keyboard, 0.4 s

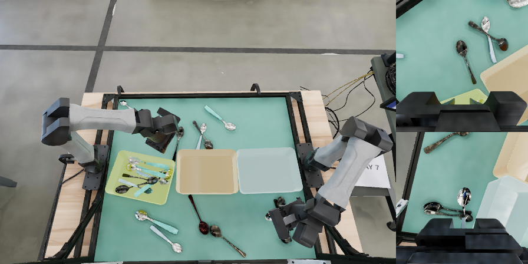R 344 931 110, -23 96 12, -33 -19 92, 11. L -169 927 347, 14 97 17, 85 -3 -52, 37. Camera 1019, -1 91 42, 100 1 0

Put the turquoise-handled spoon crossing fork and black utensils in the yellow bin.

R> x11 L> d27 f18 w23 q13 j1 x1
